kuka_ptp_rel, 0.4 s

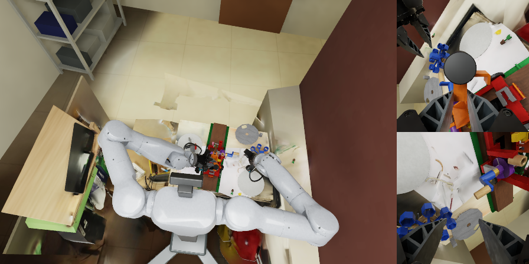R joints 5 6 -27 -124 -37 -13 39, 366 -300 164, 50 18 -85, 46 78 43, 42. L joints -6 -59 40 -121 -26 15 7, 309 -110 169, 23 -76 -60, -63 36 -69, 16. Camera -155 -47 1355, 48 3 -88, 10 -99 2

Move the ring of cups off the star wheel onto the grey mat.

R: PTP_REL {A1 0.66, A2 -5.36, A3 0.74, A4 5.10, A5 3.46, A6 -0.76, A7 5.98}
R: GRIP(42.6)
L: PTP_REL {A1 1.76, A2 0.32, A3 3.32, A4 0.30, A5 7.93, A6 -1.74, A7 5.24}
L: GRIP(0.0)
